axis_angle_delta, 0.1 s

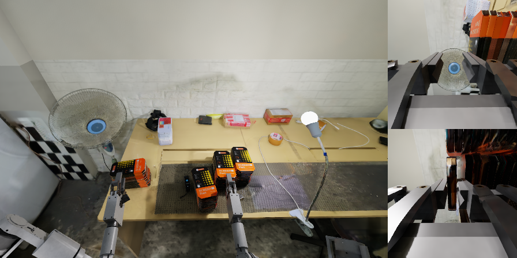R 591 -178 165, 100 0 -4, -4 4 -100, 15. L 559 350 213, 99 17 1, 2 -5 -100, 34. Base. Camera 103 0 920, 76 0 -65, 0 -100 0

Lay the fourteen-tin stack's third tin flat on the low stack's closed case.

right position: 0.0 -0.1 -1.0; rotation: 0.00 -0.16 0.99 0.1; gripper: 0.0
left position: 0.0 0.0 0.0; gripper: 3.4
base: 0.0 0.0 0.0
